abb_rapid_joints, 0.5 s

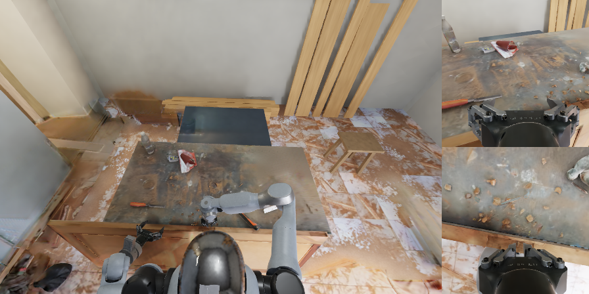R joints -163 -79 100 99 166 -11 70, 339 50 60, 0 1 -100, 18 -98 -1, 14. L joints 128 -72 -75 -137 -27 30 31, 307 341 177, 81 -21 -55, -27 -96 -3, 102. Camera -52 -9 1251, 66 0 -75, 3 -100 2
T_ROB_R: MoveAbsJ [-163.3,-78.9,99.7,99.5,165.7,-10.5,69.9], vmax, fine, tool0;
T_ROB_R: g_MoveTo 14.4;
T_ROB_L: MoveAbsJ [127.8,-72.0,-74.7,-136.9,-27.3,29.7,31.3], vmax, fine, tool0;
T_ROB_L: g_MoveTo 101.8;

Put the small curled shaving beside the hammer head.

T_ROB_R: MoveAbsJ [-163.7,-79.1,99.3,99.8,165.2,-10.0,69.6], vmax, fine, tool0;
T_ROB_R: g_MoveTo 14.5;
